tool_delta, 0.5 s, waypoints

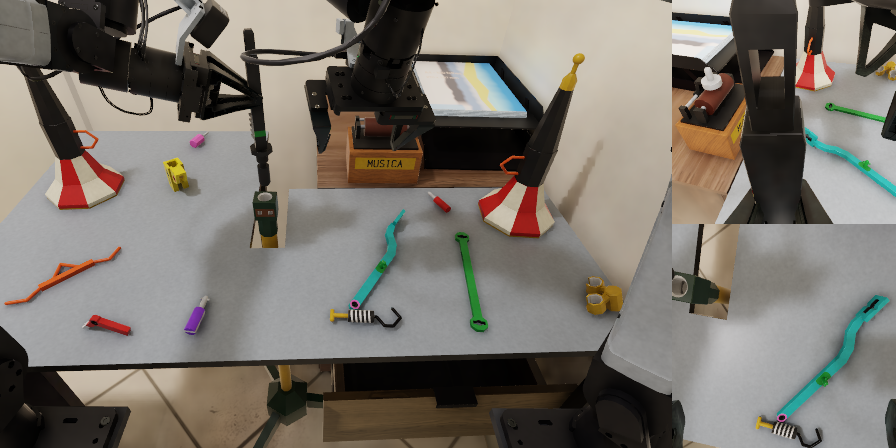R 36 263 463, -15 95 28, 97 8 23, 98. L -108 229 517, 90 33 28, 29 2 -96, 16. Camera 465, 2 66 75, 100 -3 0

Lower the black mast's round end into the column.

R500500500 L487504502500497497484
